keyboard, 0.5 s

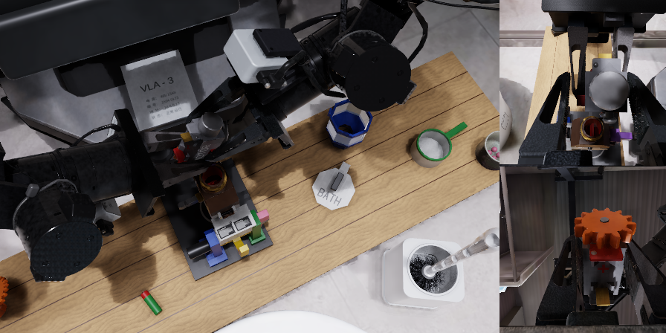R -67 497 203, 80 45 39, -44 1 90, 29. L -46 464 208, -84 34 -43, -45 1 89, 42. Camera 912, 0 94 35, 100 0 0

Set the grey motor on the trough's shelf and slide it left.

R> x29 L> s1 z2
